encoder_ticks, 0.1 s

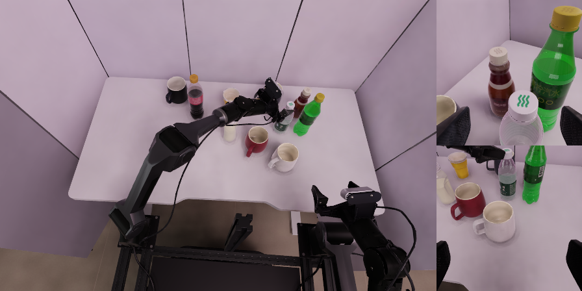R joints 1 1 -30 6 63 -7, 101 -276 268, 86 15 -49, 16 -99 -2, 100. L joints -42 132 -108 -73 16 81, 445 -181 189, 46 -79 -41, -87 -49 -1, 79. Camera -125 46 925, 46 0 -89, 5 -100 2
2059,2058,1710,2120,2768,1966,100,1569,3551,824,1215,2229,2966,79

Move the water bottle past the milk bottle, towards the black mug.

2059,2058,1710,2120,2768,1966,100,1555,3625,717,1343,2235,2828,80
